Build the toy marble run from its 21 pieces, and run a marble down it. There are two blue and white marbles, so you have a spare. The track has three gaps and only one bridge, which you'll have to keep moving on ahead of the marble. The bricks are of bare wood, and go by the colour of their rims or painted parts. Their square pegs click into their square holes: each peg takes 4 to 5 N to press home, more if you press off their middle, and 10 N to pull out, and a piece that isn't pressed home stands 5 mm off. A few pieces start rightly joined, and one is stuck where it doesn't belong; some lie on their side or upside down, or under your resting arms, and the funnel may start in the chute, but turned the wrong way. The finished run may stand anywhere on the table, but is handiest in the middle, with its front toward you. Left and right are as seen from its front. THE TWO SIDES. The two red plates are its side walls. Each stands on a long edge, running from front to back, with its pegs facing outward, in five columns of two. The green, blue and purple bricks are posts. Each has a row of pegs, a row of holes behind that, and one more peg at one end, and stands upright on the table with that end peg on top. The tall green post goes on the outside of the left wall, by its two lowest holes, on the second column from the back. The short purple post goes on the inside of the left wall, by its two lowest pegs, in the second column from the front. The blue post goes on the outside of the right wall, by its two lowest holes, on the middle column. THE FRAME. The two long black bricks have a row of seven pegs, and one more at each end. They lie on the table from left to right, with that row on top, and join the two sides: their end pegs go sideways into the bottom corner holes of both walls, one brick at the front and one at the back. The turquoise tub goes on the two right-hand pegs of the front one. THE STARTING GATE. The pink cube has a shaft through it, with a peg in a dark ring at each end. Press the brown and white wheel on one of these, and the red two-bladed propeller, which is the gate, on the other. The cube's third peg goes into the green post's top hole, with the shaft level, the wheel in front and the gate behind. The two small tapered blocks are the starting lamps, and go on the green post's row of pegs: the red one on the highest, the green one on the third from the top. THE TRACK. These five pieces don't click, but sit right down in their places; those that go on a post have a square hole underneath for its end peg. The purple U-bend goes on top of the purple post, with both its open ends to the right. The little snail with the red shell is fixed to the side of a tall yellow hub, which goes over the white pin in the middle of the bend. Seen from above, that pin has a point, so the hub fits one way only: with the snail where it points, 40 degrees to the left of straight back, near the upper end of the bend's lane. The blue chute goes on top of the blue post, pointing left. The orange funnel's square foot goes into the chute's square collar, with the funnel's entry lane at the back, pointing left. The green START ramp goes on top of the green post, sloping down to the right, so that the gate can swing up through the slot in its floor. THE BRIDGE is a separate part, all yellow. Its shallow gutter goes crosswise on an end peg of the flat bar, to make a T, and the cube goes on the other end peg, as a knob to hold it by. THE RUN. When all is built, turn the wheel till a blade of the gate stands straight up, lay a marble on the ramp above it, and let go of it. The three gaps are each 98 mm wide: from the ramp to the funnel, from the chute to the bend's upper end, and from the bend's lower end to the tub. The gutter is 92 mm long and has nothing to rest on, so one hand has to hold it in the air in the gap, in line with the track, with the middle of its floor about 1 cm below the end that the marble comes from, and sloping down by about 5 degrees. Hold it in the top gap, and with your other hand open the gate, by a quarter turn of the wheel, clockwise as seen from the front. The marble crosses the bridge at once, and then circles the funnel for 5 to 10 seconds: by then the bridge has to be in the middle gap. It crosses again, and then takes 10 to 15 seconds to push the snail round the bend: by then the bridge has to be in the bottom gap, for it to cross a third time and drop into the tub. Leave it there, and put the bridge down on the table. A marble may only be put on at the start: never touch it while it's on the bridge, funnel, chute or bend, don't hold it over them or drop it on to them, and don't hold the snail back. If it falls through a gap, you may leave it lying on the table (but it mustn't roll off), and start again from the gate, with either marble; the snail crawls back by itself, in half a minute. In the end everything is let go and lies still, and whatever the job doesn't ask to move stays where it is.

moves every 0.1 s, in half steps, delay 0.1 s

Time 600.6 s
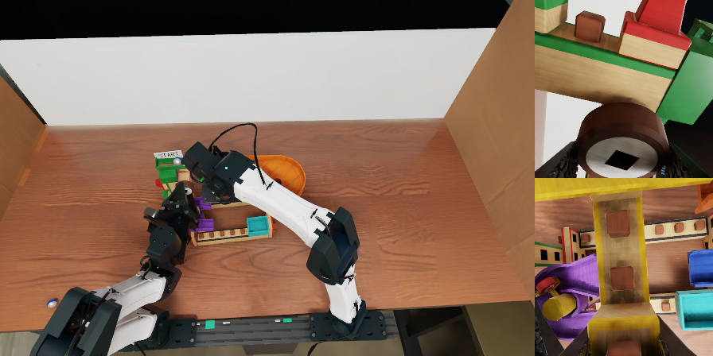C556 R474688364486590542599510513031 L448690368500496600475403496051

R498508500 L500502500
R498508500 L498502498
R498508500 L500502498
R498508498
